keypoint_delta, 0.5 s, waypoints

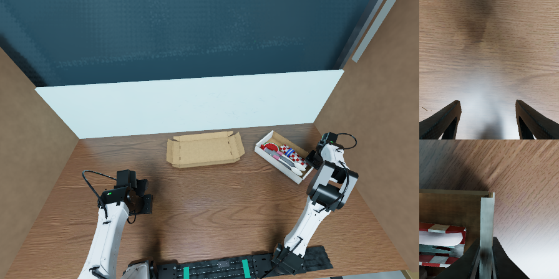R 544 814 493, 25 94 21, 66 0 -75, 8. L -285 725 251, -2 97 24, 99 -1 10, 52. Camera 872, -2 76 65, 100 2 0

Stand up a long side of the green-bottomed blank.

R499495501488501514513500488 L500500500496500499504500501
